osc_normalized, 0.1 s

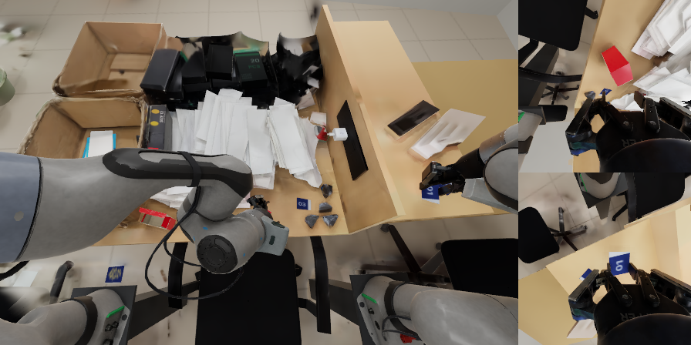R 289 -509 274, -1 1 -100, 36 93 0, 45. L 269 -88 127, 38 -36 -85, 88 42 21, 67. Camera 124 -26 793, 40 -4 -92, -4 -100 3

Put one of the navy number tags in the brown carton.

[0.000, 0.000, 0.000, 0.000, 0.000, 0.000, 0.88, 0.025, -0.058, -0.029, 0.058, 0.021, -0.057, -0.52]
